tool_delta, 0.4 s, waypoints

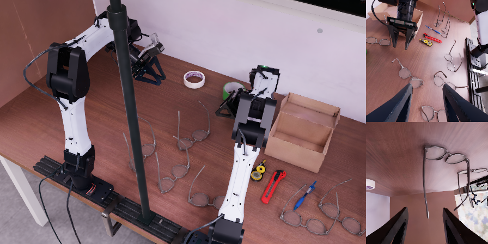R 131 892 924, -74 63 24, -40 -12 -91, 45. L -75 741 909, 77 54 -35, -25 -25 -93, 40. Camera 1021, 0 72 70, 100 0 0

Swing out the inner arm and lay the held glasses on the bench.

R488496473505499496549 L500500500500500500553
